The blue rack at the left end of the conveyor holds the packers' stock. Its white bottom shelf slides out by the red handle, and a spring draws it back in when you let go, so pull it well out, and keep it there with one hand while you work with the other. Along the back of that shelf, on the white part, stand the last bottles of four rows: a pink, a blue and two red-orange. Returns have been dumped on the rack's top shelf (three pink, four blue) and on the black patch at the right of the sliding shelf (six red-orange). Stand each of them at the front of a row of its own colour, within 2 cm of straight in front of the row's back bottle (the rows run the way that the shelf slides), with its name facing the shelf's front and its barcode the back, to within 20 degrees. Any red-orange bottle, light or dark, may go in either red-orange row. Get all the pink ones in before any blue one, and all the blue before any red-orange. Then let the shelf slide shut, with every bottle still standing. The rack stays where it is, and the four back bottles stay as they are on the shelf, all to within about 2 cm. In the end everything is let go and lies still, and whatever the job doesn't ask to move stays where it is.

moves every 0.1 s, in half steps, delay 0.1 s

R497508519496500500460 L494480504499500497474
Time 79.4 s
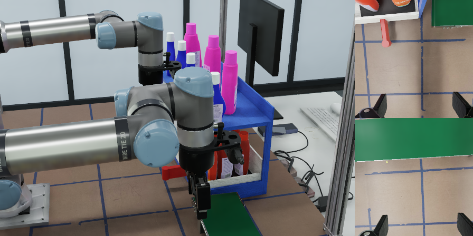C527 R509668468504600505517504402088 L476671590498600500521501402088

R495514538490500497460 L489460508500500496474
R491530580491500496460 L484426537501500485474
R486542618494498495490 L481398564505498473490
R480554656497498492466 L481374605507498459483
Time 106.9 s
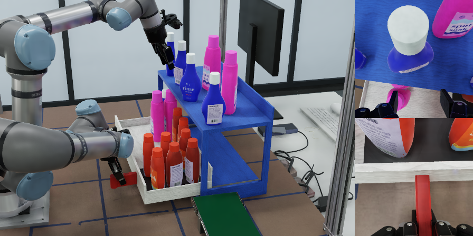C527 R448742607531595508528500404017 L491658681532594516544500410060

R502492501 L652334451509482482500
R502492501 L659336473509484482500
R502492501 L654352492509488482500
R502492501 L647368506508490484500
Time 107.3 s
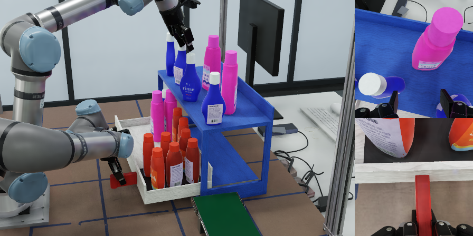C527 R448742607531595508528500404017 L509638675537590522551500414060

R502492501 L619408513506494487500
R502492501 L595444516507496490500
R502492501 L563470514505498494500
R502492501 L538486508
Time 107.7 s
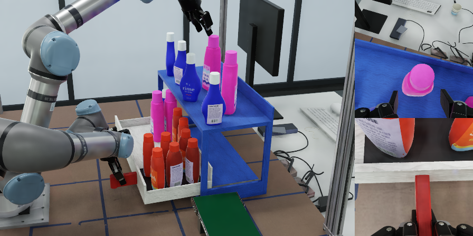C527 R448742607531595508528500404017 L524625676541587526554500416060

R502492501 L520494505
R502492501 L510496503
R502492501 L504498502
R502492501 L502498501
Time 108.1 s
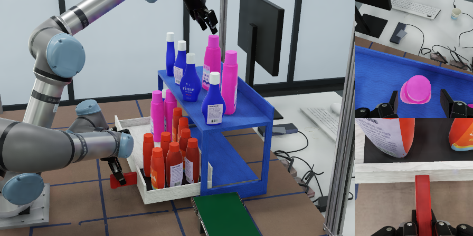C527 R448742607531595508528500404017 L527625677542587527554500416060

R502492501
R502492501
R502492501
R502492501 L505518503
R502492501 L512536508
R502492501 L519558512
R502492501 L524572514
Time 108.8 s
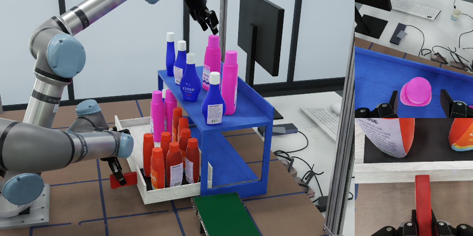C527 R448742607531595508528500404017 L528626678542586528554500416060

R502492501 L524572514
R502492501 L522570513
R502492501 L515548510497500501460
R502492501 L509530504497500501460
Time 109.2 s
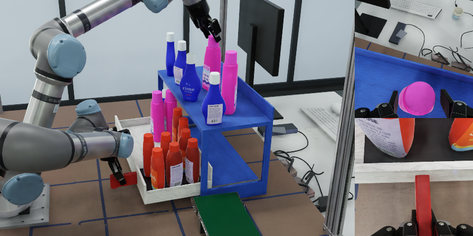C527 R448742607531595508528500404017 L531634679542586528554500416060

R502492501 L504516502497500501460
R502492501 L502508501
R502492501 L500506500500500500460
R502492501 L500504500500500500460
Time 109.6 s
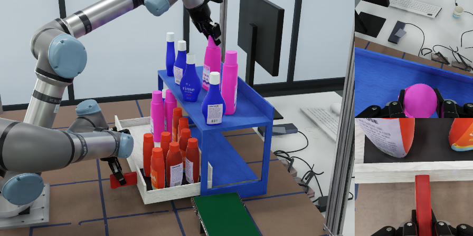C527 R448742607531595508528500404017 L532636680542586527554500416041

R502492501 L500504500500500500460
R502492501 L498504499499500502460
R502492501 L498504499
R502492501 L498504499
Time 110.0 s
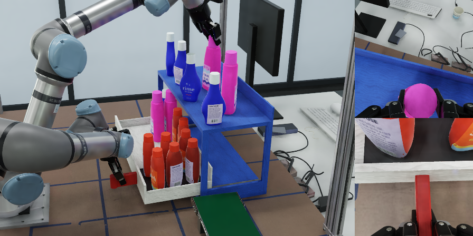C527 R448742607531595508528500404017 L532636680543586527554500416041

R502492501 L498492499
R502492501 L498482499
R502492501 L485454490500502500490
R502492501 L471426481500504500490
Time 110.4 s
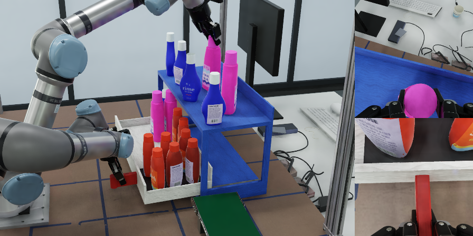C527 R448742607531595508528500404017 L532636680542587527554500416041

R502492501 L437392466501510498490
R502492501 L405364452501516498490
R502492501 L377368452501520498490
R502492501 L355380454501522498490
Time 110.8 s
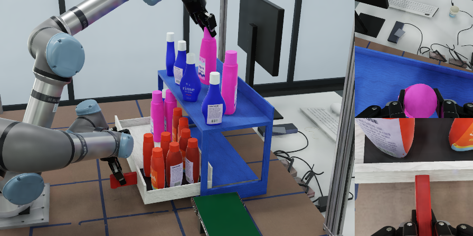C527 R448742607531595508528500404017 L526625676543587525551500414041

R502492501 L341420469500524500490
R502492501 L330458482500526500490
R502492501 L319512494500526500490
R502492501 L313554502500524500490
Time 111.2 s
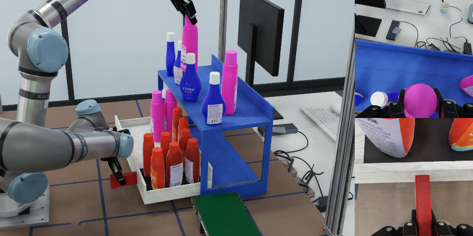C527 R448742607531595508528500404017 L508614673545587521542500409041

R502492501 L317596509501522498490
R502492501 L321626513501520498490
R502492501 L336652519501516498490
R502492501 L350670523501512498490
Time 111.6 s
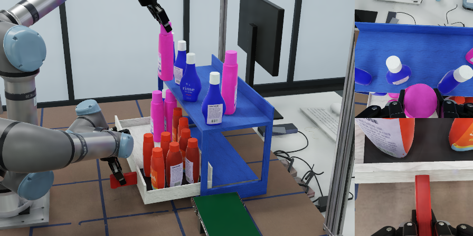C527 R448742607531595508528500404017 L486624674547587516534500406041

R502492501 L371686529501508498490
R502492501 L390698537
R502492501 L415708545502500501490
R502492501 L434714552502496501490
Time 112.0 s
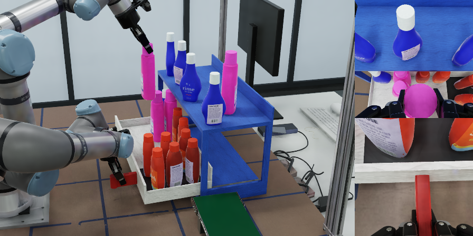C527 R448742607531595508528500404017 L470646678548587514530499405041

R502492501 L453712553502494501490
R502492501 L469708554500492500490
R502492501 L481680542500494500490
R502492501 L488652532
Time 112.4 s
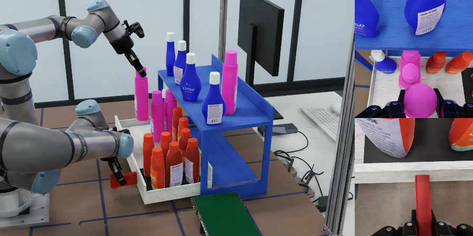C527 R448742607531595508528500404017 L464671684547587516532500405041

R502492501 L493604519
R502492501 L496564512
R502492501 L497534505
R502492501 L499516502
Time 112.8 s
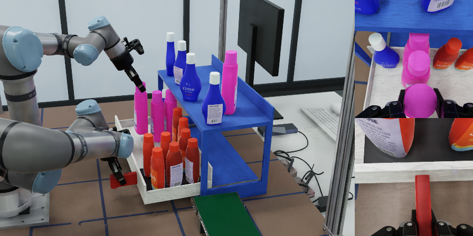C527 R448742607531595508528500404017 L463686687547587516533500406041

R502492501 L499508502
R502492501
R502492501
R502492501
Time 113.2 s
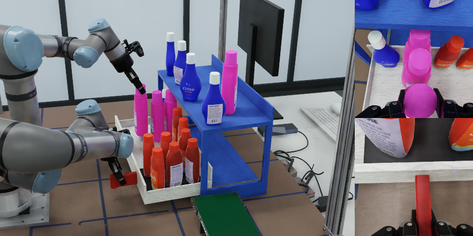C527 R448742607531595508528500404017 L462688687547587516533500406041

R502492501
R502492501
R502492501 L510512503
R502492501 L518526504
R502492501 L521542504
R502492501 L519554503
R502492501 L513552502
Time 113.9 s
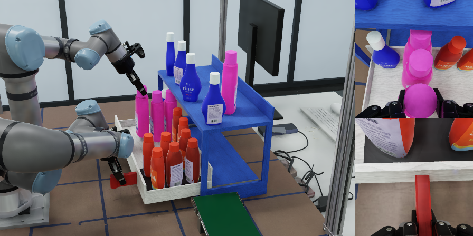C527 R448742607531595508528500404017 L464690688547587517533500406041

R502492501 L508546502
R502492501 L504534500500500500514
R502492501 L503522499500500500511
R502492501 L501514498500500500511
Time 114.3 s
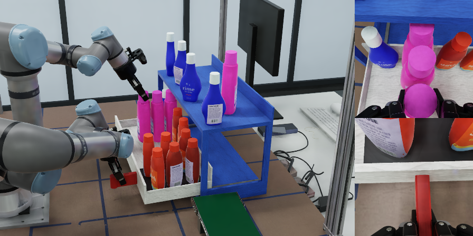C527 R448742607531595508528500404017 L465696688547587517533500406041

R502492501 L501508498500500500511
R502492501 L501504498500500500511
R502492501 L501504498
R502492501
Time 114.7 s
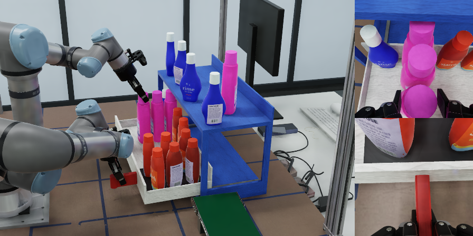C527 R448742607531595508528500404017 L465697688547587517533500406052

R502492501
R502492501
R502492501
R502492501
R502492501
R502492501 L493478496
R502492501 L487456496
R502492501 L490416488500502500500
R502492501 L494382486500504500500
R502492501 L522350471500510500508
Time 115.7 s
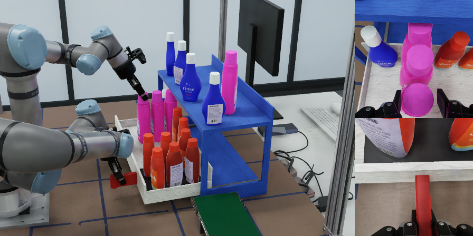C527 R448742607531595508528500404017 L464693687547587516533500406052

R502492501 L547326456499514502508
R502492501 L576320433501516503508
R502492501 L595318413501518503508
R502492501 L609326398500518504500
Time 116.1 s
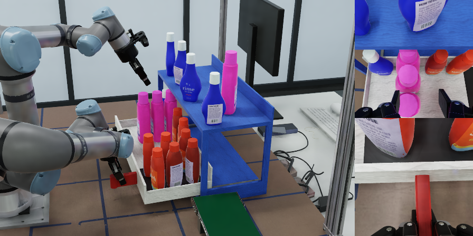C527 R448742607531595508528500404017 L469674683547587513528499404058

R502492501 L618334385500518504500
R502492501 L625344379500518504500
R502492501 L631352373500518504500
R502492501 L638360372500518504500
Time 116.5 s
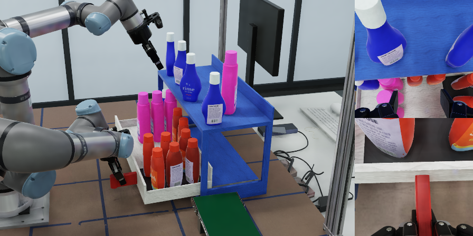C527 R448742607531595508528500404017 L483654670546588510521500402060

R502492501 L644366373500516504500
R502492501 L654376376500516504500
R502492501 L662384378500516504500
R502492501 L672396380500514504500
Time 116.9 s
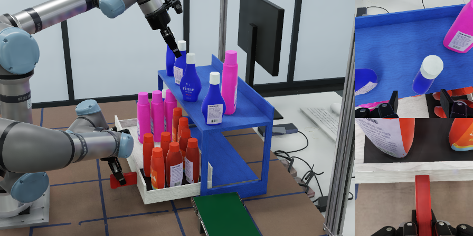C527 R448742607531595508528500404017 L500638655545589507514500401060

R502492501 L680406382500514504500
R502492501 L679424388500512504500
R502492501 L675438396500512504500
R502492501 L648464415498510504500
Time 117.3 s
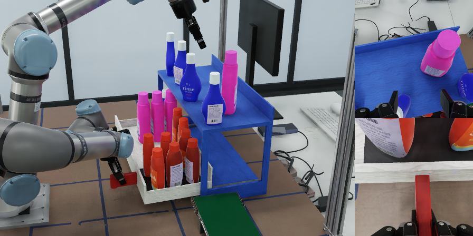C527 R448742607531595508528500404017 L522627642543590504508500400060

R502492501 L621488433498508504500
R502492501 L580498457
R502492501 L549504473
R502492501 L527502487
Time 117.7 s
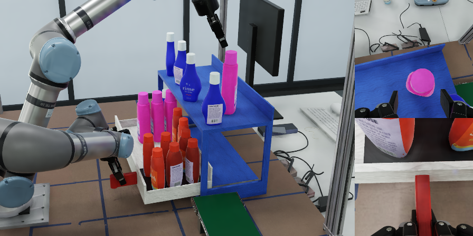C527 R448742607531595508528500404017 L537624633542591502505500400060

R502492501 L513500493
R502492501 L505500498
R502492501
R502492501
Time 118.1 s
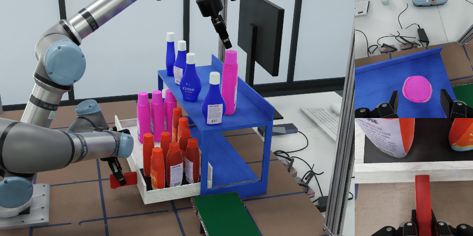C527 R448742607531595508528500404017 L539624632542591501504500400060

R502492501
R502492501
R502492501 L506518501
R502492501 L513536502
R502492501 L520558501
R502492501 L522572500
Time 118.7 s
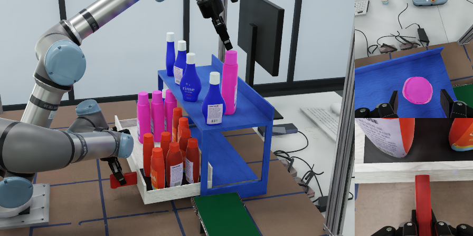C527 R448742607531595508528500404017 L540626632542591501504499400060

R502492501 L522570500
R502492501 L521566499
R502492501 L513544500501500498460
R502492501 L507524499501500498460
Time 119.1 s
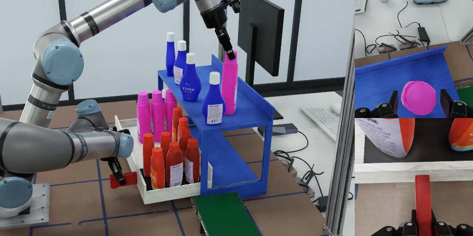C527 R448742607531595508528500404017 L543635632542591501504499400060

R502492501 L503510499501500498460
R502492501
R502492501 L498498499500500500460
R502492501 L498498499500500500460
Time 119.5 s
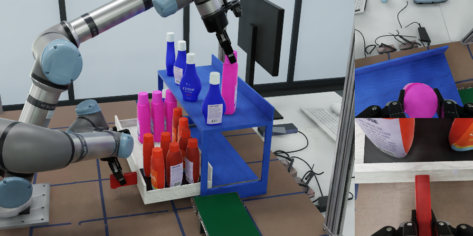C527 R448742607531595508528500404017 L544637632542591502504500400042

R502492501 L498498499500500500460
R502492501 L498498499500500500460
R502492501
R502492501
R502492501
R502492501
R502492501
R502492501
R502492501 L500488500
R502492501 L498478499
R502492501 L479468501500510500490
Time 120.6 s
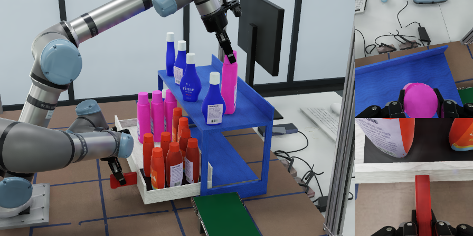C527 R448742607531595508528500404017 L543636632542591502504500400042

R502492501 L460466500500522500490
R502492501 L421470501500544500490
R502492501 L383470502500564500490
R502492501 L345480505500584500490
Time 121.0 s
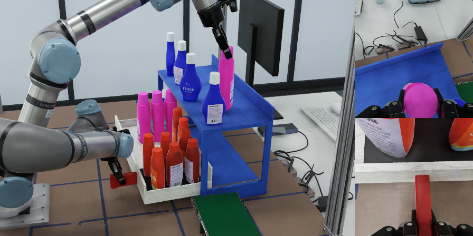C527 R448742607531595508528500404017 L539632632542591498496500400042

R502492501 L316488510500600500490
R502492501 L308498518500608500490
R502492501 L307506524499610497490
R502492501 L313518534499610497490
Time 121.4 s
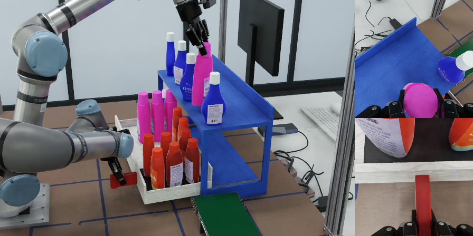C527 R448742607531595508528500404017 L519631633537591483458500409042

R502492501 L318526541498610499490
R502492501 L319540552498614499490
R502492501 L318552563498618499490
R502492501 L317566576496622498490
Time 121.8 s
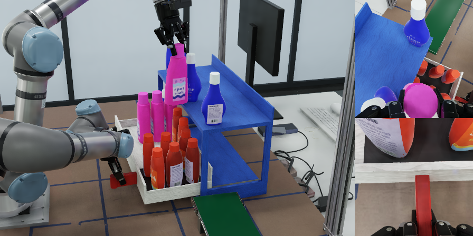C527 R448742607531595508528500404017 L496634638525591468422500437042

R502492501 L317578587496628498490
R502492501 L321594598496630500490
R502492501 L326604605496632500490
R502492501 L339614616497632501490
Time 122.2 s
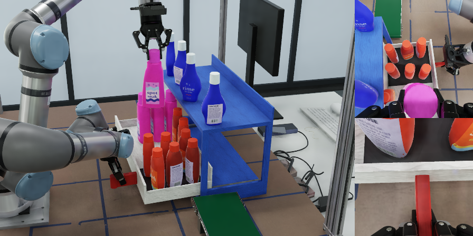C527 R448742607531595508528500404017 L475643648506591460401500485042

R502492501 L350622621497632501490
R502492501 L372626630497630501490
R502492501 L391628638497628501490
R502492501 L417628635497616501490
